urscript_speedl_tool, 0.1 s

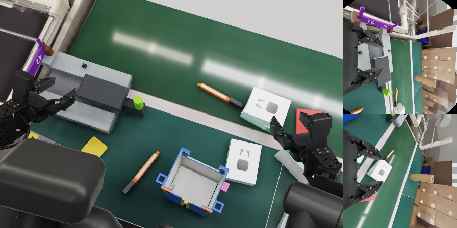R 328 988 344, -12 60 79, 99 -1 15, 73. L -314 1012 449, 40 58 71, 88 -3 -48, 72. Camera 1200, 0 94 34, 100 0 0

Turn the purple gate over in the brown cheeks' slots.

speedl(in_tool([0.104, -0.105, 0.021, 0.38, -0.06, -0.32]), a=5) # right
rq_move(178) # right
speedl(in_tool([0.016, -0.051, -0.019, -0.05, 0.07, -0.09]), a=5) # left
rq_move(180) # left
